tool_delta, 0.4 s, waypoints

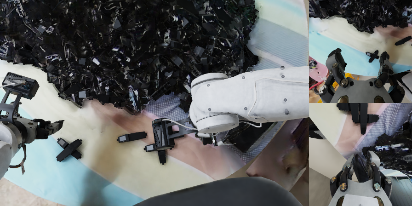R 118 873 168, 2 100 -1, -16 1 99, 34. L -283 840 190, 15 86 49, 96 -1 -28, 102. Camera 968, 0 97 26, 100 0 0

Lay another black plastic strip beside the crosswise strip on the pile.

R450492471500500501501 L495499504492492520495
